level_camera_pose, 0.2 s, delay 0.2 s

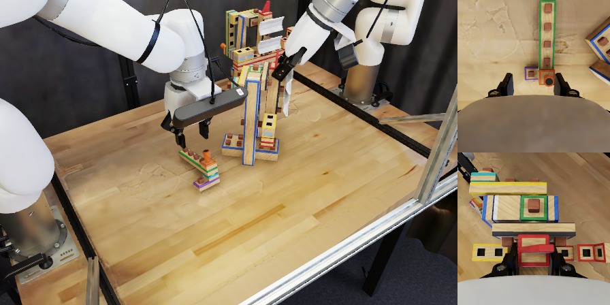R 128 444 854, -50 86 7, 16 1 99, 31. L -86 563 732, 1 100 0, 82 -1 58, 56. Camera 700, 0 64 77, 100 0 0
R532611464450586507516501599031 L478641433501600500582499558056

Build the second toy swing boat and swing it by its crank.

R532611464450586507515501599000 L473653448536579449582500557057
